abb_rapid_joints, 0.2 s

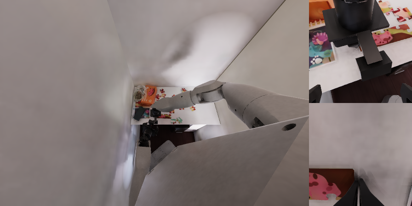R joints -37 -37 90 69 38 2 47, 435 -201 13, 0 0 -100, 64 77 0, 3. L joints -12 13 -37 -89 -11 20 21, 359 -101 122, 40 -65 -65, -85 -53 0, 90. Torso joints -36. Base. Head -38 65. Camera 183 7 982, 35 -27 -90, -62 -79 0
T_ROB_R: MoveAbsJ [-36.8,-36.8,89.9,69.2,38.4,2.3,47.3], vmax, fine, tool0;
T_ROB_R: g_MoveTo 2.5;
T_ROB_L: MoveAbsJ [-11.7,12.8,-36.6,-89.2,-11.4,20.1,20.9], vmax, fine, tool0;
T_ROB_L: g_MoveTo 89.5;
Set_torso [-36.4];
Set_base [0.0,0.0,0.0];
Set_head [-38.3,64.7];

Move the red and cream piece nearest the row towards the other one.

T_ROB_R: MoveAbsJ [-36.9,-37.2,89.9,70.0,38.3,2.0,48.6], vmax, fine, tool0;
T_ROB_R: g_MoveTo 2.6;
T_ROB_L: g_MoveTo 89.3;
Set_head [-38.3,64.6];
